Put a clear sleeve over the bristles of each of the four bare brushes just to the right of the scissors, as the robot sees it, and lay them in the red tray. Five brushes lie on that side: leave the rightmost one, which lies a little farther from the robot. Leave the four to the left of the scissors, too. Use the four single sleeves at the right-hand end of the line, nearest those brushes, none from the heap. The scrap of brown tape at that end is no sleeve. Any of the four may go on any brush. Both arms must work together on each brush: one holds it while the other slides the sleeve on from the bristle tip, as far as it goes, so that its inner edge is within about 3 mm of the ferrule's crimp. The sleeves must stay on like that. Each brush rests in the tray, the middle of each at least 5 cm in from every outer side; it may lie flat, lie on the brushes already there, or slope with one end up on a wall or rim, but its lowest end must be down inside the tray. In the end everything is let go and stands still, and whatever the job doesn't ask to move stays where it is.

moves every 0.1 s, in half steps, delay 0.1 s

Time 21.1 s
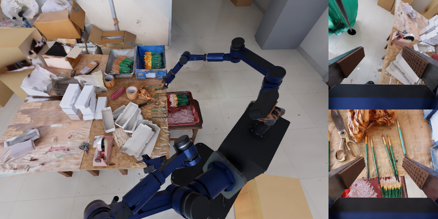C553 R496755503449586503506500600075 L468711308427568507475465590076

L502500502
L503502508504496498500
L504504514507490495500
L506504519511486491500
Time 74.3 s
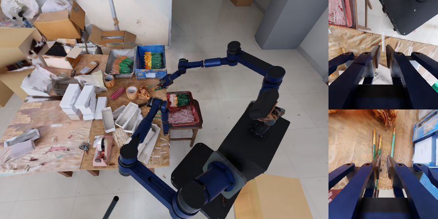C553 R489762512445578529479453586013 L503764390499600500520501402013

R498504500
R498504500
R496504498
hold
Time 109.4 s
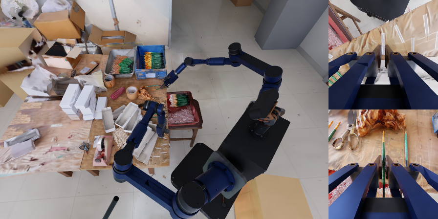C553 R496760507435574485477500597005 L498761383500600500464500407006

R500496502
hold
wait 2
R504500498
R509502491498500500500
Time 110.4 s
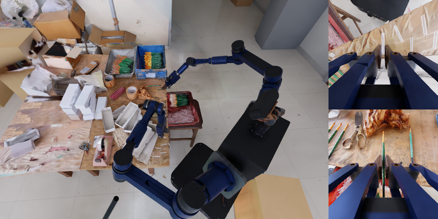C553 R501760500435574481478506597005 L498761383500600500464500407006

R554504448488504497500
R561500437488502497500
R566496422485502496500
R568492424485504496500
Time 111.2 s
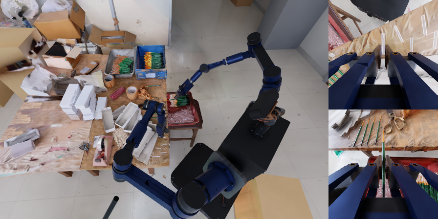C553 R529757466437571469484527595005 L497761383500600500464500407006

R560480423488504497500
R553480432490504497500
R546482442490502497500
R533484456494502499500
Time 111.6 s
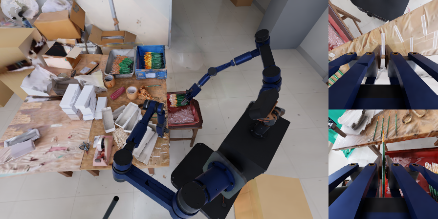C553 R541753451438569464487536592005 L497761383500600500464500407006

R517492476
R507498493
hold
hold
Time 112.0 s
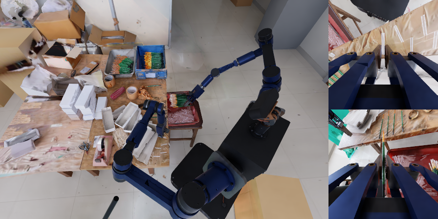C553 R543752448437569464488537592005 L497761383500600500464500407006

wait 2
L502500518504496500500
L505498564512486501500
L511494617520472502500
L520488657528464501500
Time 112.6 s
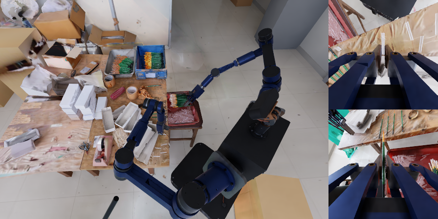C553 R543752448437569464488537592005 L498759401499599511480511403006

L530482674532462498500
L534476671532462496500
L535472651530466495500
L531476613523474493500
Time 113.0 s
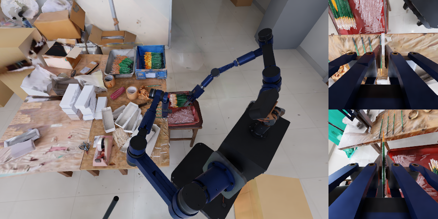C553 R543752448437569464488537592005 L503755433496595531506531405006

L522484566514484496500
L509494525506494499500
L502500504
hold
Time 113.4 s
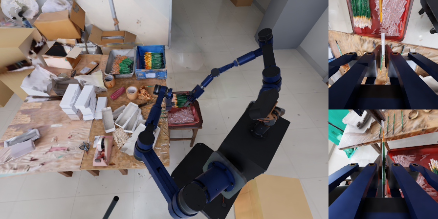C553 R543752448437569464488537592005 L507753441495593537512538408006

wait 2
L502500502
L502498502
L504500502
L504500502
L506500501
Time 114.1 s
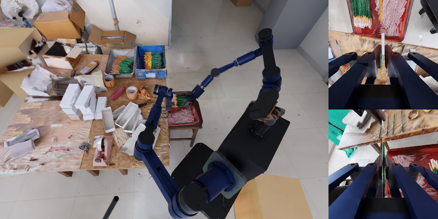C553 R543752448437569464488537592005 L507753442495593537513538408006

L504500502
L504500502
L504500502
hold
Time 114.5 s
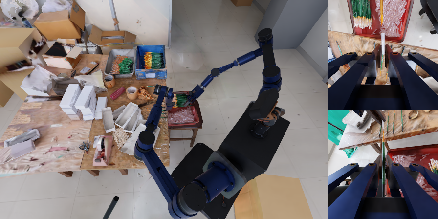C553 R543752448437569464488537592005 L508753442495593537513538408006

hold
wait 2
L506500503
L511500505
L513500505
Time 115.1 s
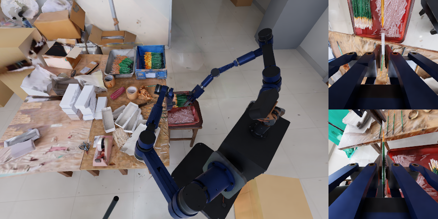C553 R543752448437569464488537592005 L509753443495593538513538408006

L512500503
L516500502
L516500502
L516500502
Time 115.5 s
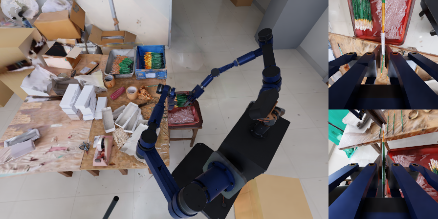C553 R543752448437569464488537592005 L512753443495593538513538408006

L512500503
L512500501
L512500501
L512500503
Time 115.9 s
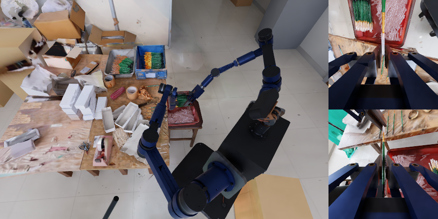C553 R543752448437569464488537592005 L514753444495593538513538408006

L512502501
L510500501
L508500501
L506500501
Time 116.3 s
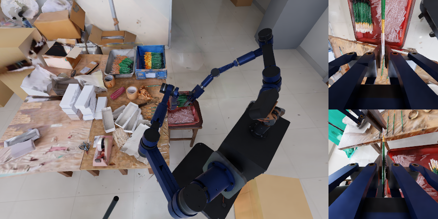C553 R543752448437569464488537592005 L517753444495593538513538408006

L506500501
L506500501
L506500499
L504500500
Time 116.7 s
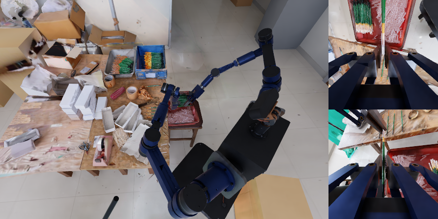C553 R543752448437569464488537592005 L518753444495593538513538408006

L504500502
L504500502
L506500501
L506500499
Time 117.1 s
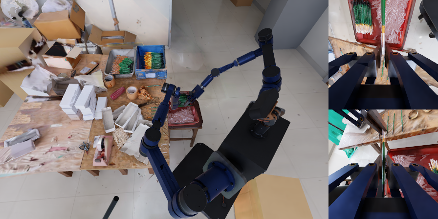C553 R543752448437569464488537592005 L519753444495593538513538408006

L504500500
L504500502
L506500501
L504500500
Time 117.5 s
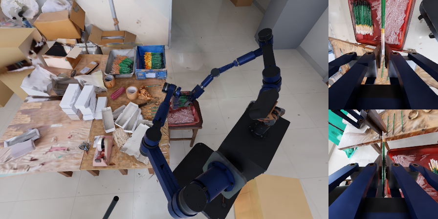C553 R543752448437569464488537592005 L519753444495592538513538408006

L504500500
hold
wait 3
L500502500500500500508
L500500500500500500508
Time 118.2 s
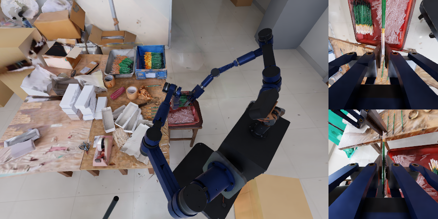C553 R543752448438569464488537592005 L520753444495593538513538408010

L500500500500500500506
hold
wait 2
L500488496
L501478490
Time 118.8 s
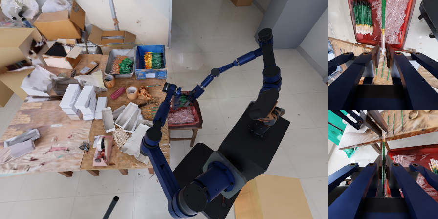C553 R543752448438569464488537592005 L521752444495593538512538408013

L501480492
L498490496
hold
hold
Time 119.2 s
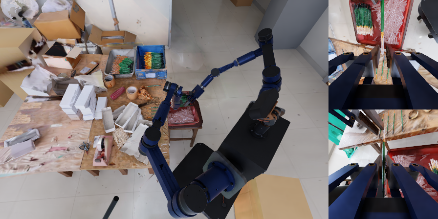C553 R543752448438569464488537592005 L521750443495593538512538408013

hold
R494516519502502502500
R482560570517508504500
R478612627533514506500
R490650662545514507500
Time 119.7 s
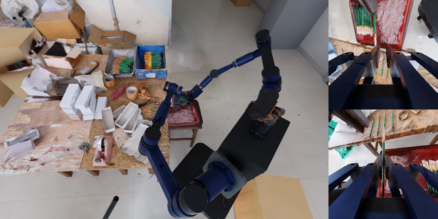C553 R539768469432571482493519598005 L521750443495593538512538408013

R511668672553512504500
R532660655553508502500
R547644628550504500500
R548608585538500500500
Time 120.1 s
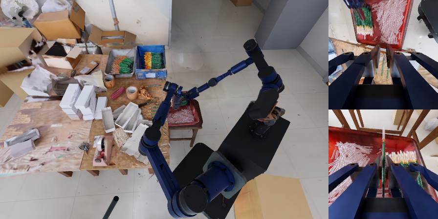C553 R544796499430570512499482598005 L521750443495593538512538408013

R533566543522500500500
R516528514508500499500
R504506500
hold
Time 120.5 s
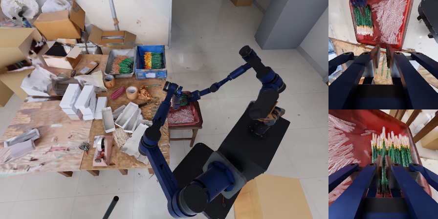C553 R549805505430569518499473596005 L521750443495593538512538408013

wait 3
R500502500
R500506500
R502506500
R500504500
R500504500
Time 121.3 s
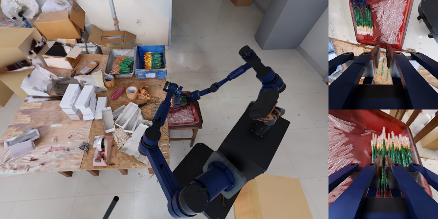C553 R548805505430569519499473596005 L521750443495593538512538408013

R500506500
R500506500
R500506500
R500504500
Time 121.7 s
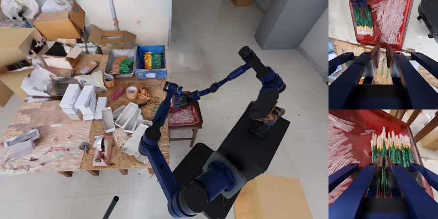C553 R548806505430569519499473596005 L521750443495593538512538408013

R500504500
R500506500
R500504500500500500510
R500500500500500500510
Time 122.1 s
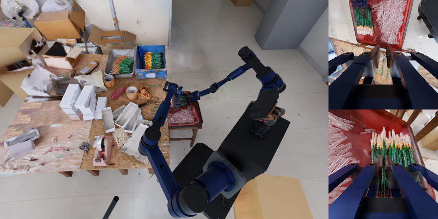C553 R548807505430569519499473596007 L521750443495593538512538408013

R500500500500500500507
hold
hold
hold
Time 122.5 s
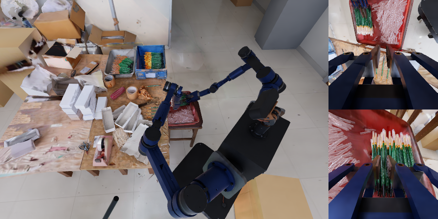C553 R548807505430569519499473596013 L521750443495593538512538408013

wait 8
R498500500
R492500499498498496500
R484498500493498491500
R476492501489498489500
R472488503488498485500
R472482505488498483500
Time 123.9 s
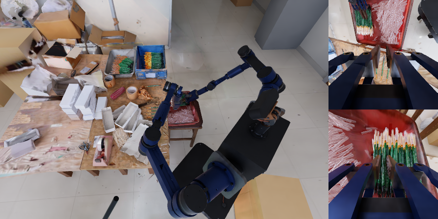C553 R545807505437577511495481598013 L521750443495593538512538408013

R475472507488500481500
R477464509488500479500
R481458512488502479500
R485452512490504479500
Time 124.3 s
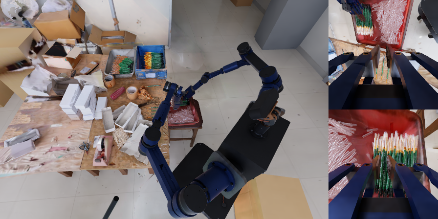C553 R542800506452588503493493600013 L521750443495593538512538408013

R491450511492504481500
R497452506492504483500
R497456506494506487500
R499466506497504490500
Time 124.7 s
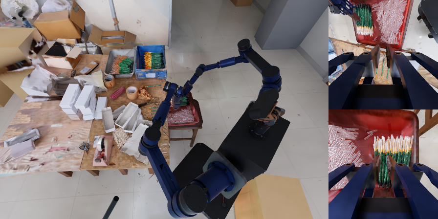C553 R541792508463593499496499600013 L521750443495593538512538408013

R498478504497502494500
R498490500
hold
hold
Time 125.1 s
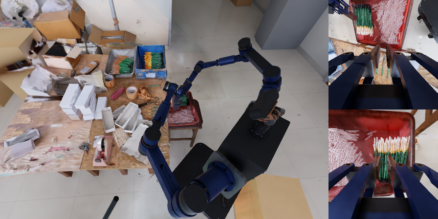C553 R541789508465594499497500600013 L521750443495593538512538408013

hold
hold
R500500500500500500540 L502500500500500500540
R500500500500500500540 L502500500500500500540
R498500500500500500540 L500500500500500500540
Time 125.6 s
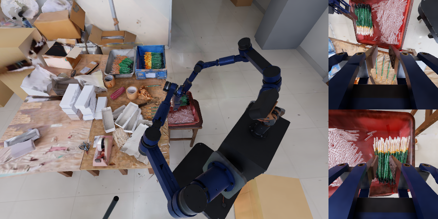C553 R541789508465594499497500600043 L521750443495593538512538408044

R500500500500500500532 L500500500500500500531
R500500500500500500520 L500500500500500500519
R500500500500500500510 L500500500500500500509
hold
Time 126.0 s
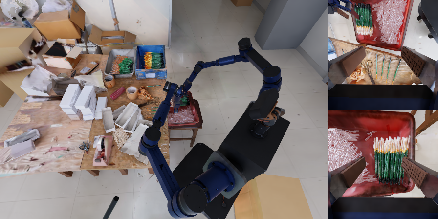C553 R541789508465594499497500600074 L521750443495593538512538408074

hold
hold
hold
hold
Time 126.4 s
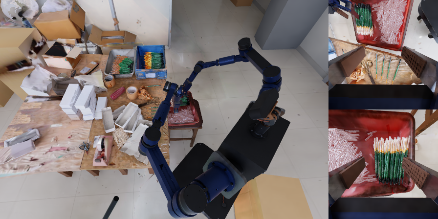C553 R541789508465594499497500600074 L521750443495593538512538408074

hold
hold
hold
hold
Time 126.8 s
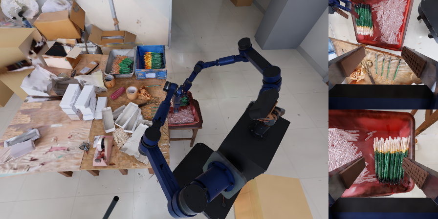C553 R541789508465594499497500600074 L521750443495593538512538408074

hold
hold
hold
hold
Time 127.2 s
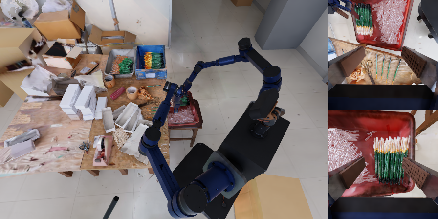C553 R541789508465594499497500600074 L521750443495593538512538408074

done
